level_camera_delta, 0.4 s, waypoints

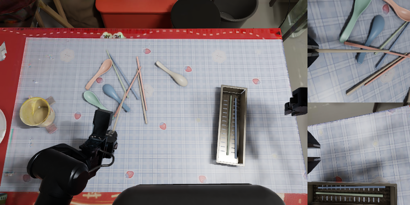R 425 729 195, 0 100 0, -99 0 15, 15. L -149 856 139, 13 87 47, 96 0 -26, 7. Camera 908, 0 96 29, 100 0 0

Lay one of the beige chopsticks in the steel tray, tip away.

R500500500500500500501 L501474504502500499493
